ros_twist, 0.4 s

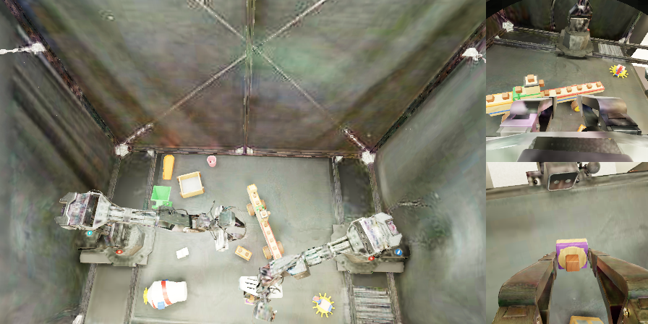R -204 -33 109, -38 33 -86, 15 94 29, 30. L 16 -1 195, 3 -87 -49, -99 -9 10, 27. Camera -219 11 1244, 44 0 -90, 3 -100 2

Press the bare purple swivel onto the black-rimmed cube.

right_twist: {linear: {x: -0.026, y: 0.059, z: 0.034}, angular: {x: 0.25, y: 0.39, z: -0.52}}
right_gripper: {position: 0.000}
left_twist: {linear: {x: 0.107, y: -0.044, z: -0.028}, angular: {x: -0.35, y: -0.23, z: 0.49}}
left_gripper: {position: 0.026}
